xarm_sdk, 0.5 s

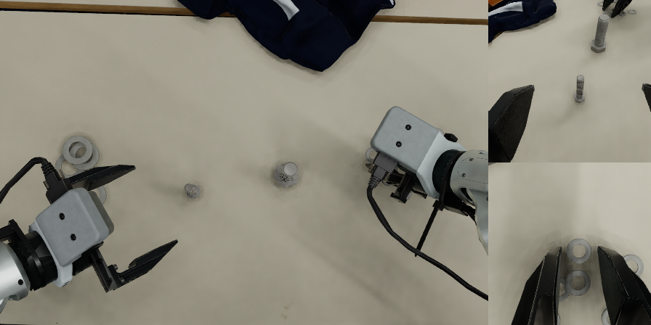R 333 -155 12, 31 49 -81, 85 -53 0, 25. L 272 113 110, 41 -77 -50, -88 -48 2, 82. Camera 241 10 683, 13 0 -99, -3 -100 0
right.set_servo_cartesian([332.7, -155.4, 11.7, -179.8, -35.5, 58.0])
right.set_gripper_position(258)
left.set_servo_cartesian([272.2, 112.6, 110.0, 177.8, -60.1, -59.6])
left.set_gripper_position(850)

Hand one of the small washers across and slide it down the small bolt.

right.set_servo_cartesian([333.7, -156.2, 11.6, -180.5, -35.6, 58.3])
right.set_gripper_position(0)
left.set_servo_cartesian([284.3, 98.8, 120.7, 145.3, -61.0, -33.4])
left.set_gripper_position(372)
